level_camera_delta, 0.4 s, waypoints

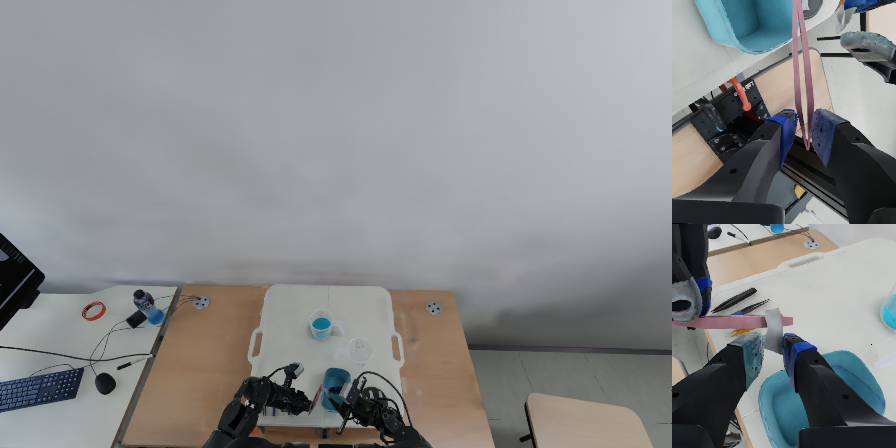R 14 1063 322, -82 33 47, 49 -2 87, 11. L -42 1069 286, 71 71 0, 66 -66 -35, 10. Camera 1238, 2 72 70, 100 -3 0

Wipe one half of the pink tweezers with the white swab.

R484505470498499499489 L500500500500500500490
